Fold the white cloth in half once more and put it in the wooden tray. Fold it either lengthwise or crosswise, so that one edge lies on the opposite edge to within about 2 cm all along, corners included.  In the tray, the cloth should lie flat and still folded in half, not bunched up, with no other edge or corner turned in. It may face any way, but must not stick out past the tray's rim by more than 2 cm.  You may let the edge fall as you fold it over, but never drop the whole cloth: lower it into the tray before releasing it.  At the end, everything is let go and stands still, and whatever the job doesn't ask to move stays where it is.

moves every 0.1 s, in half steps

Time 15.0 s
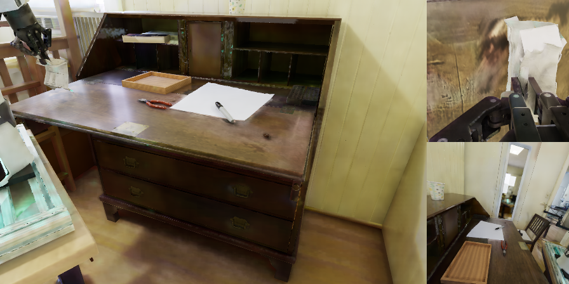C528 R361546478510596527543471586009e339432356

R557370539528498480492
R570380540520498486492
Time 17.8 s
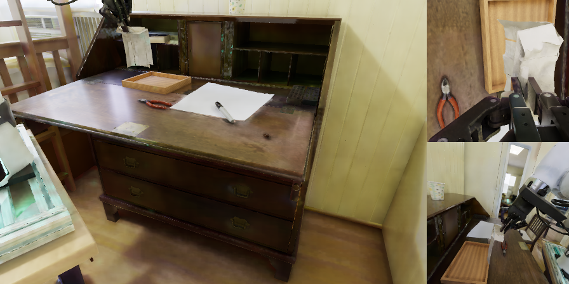C528 R429523488517592535544461581009e355422376

R519480522505494496492
R515480522506494495492
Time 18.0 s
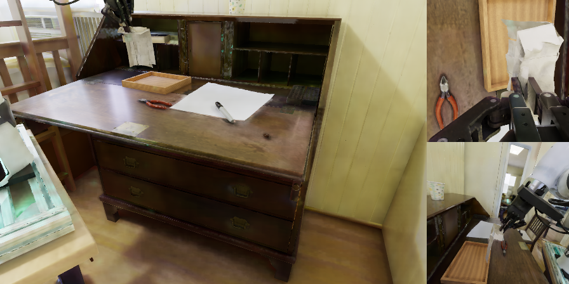C528 R430523488517592535544461581009e356422377

R508480521506494495492
R505480520506494495492
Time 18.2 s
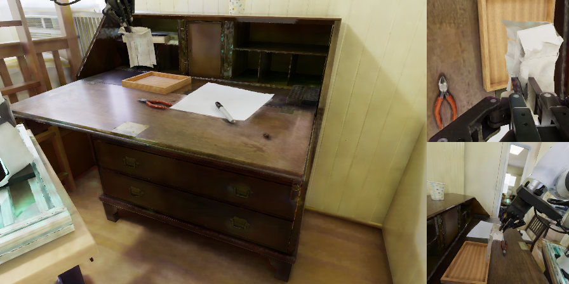C528 R431524489517592535544461581009e356421377

R503478521505494493492
R503478521505494493492
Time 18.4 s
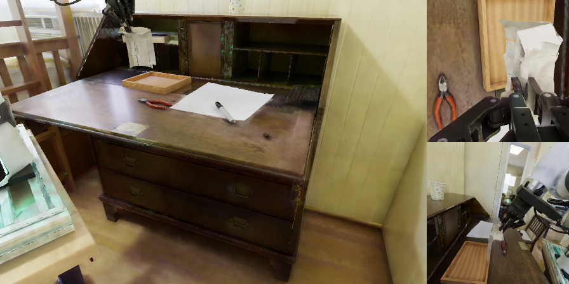C528 R431523489517592535543461581009e356421377

R502478519504494494492
R502478519505494496492
R502480519505496496492
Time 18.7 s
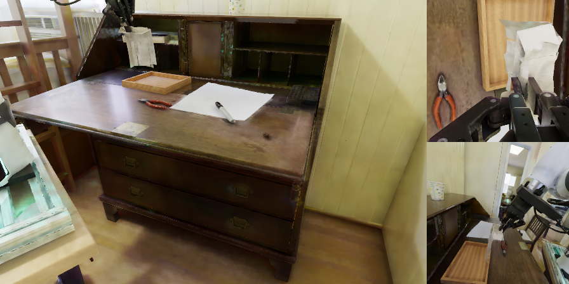C528 R431523489517592535543461581009e356421377

R502480519505496496492
R502480519505496496492
R502480519505496496492
R502480519505496496492
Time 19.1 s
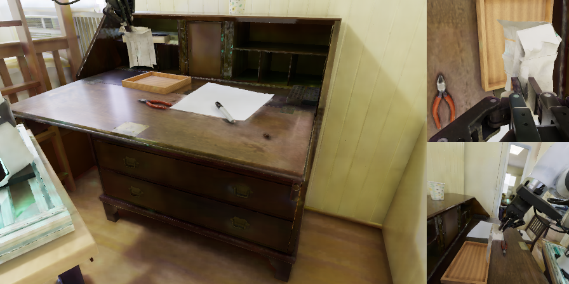C528 R431523489517592536543461581009e356421377

R501482515505496496492
R501488511503496496492
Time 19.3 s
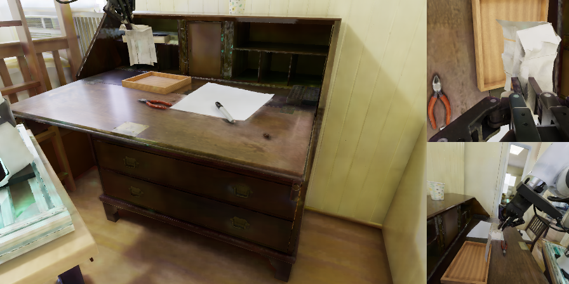C528 R431521491517591537542459581009e356421377

R500494504
hold
